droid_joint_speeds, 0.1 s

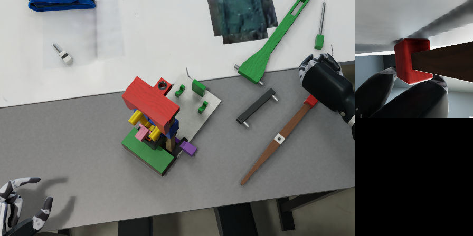R joints -36 -51 53 21 -103 8 -21, 559 -327 32, 89 -27 -36, 31 95 7, 27, tips 20 91 173, 21 138 190, 2 93 123, -16 98 125, -34 101 121. L joints 16 40 -2 -23 -4 -14 10, 318 249 157, 46 -88 -8, 77 35 53, 34, tips 11 89 170, 14 143 182, 20 94 118, 37 92 111, 53 94 119. Camera 182 26 1018, 27 -3 -96, -11 -99 0

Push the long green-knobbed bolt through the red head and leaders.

[-0.10, 0.17, 0.03, 0.41, -0.28, 0.02, -0.07, 0.70, 0.000, 0.000, 0.000, 0.000, 0.000, 0.000, 0.000, 0.000, 0.000, 0.000, 0.000, 0.000, 0.000, 0.000, 0.000, 0.00, -0.01, 0.00, 0.00, 0.00, 0.00, 0.00, 0.56, 0.000, 0.000, 0.000, 0.000, 0.000, 0.000, 0.000, 0.000, 0.000, 0.000, 0.000, 0.000, 0.000, 0.000, 0.000]
